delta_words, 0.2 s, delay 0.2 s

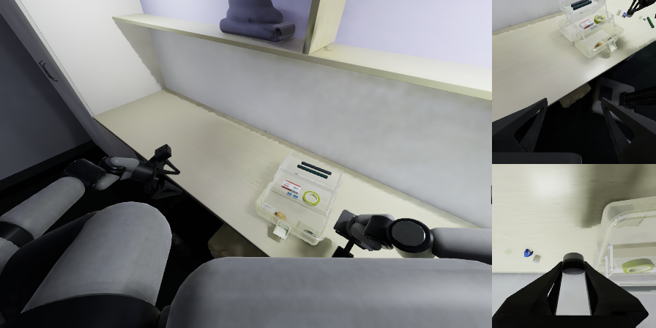R 326 564 261, 28 91 31, -76 1 64, 35. L -231 483 401, 71 67 21, 32 -4 -95, 90. Base. Camera 683, 0 71 71, 100 0 0

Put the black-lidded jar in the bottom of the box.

R left 55 up 1 away 26 ccw 2 close 10 L tipaway 0 B500500500
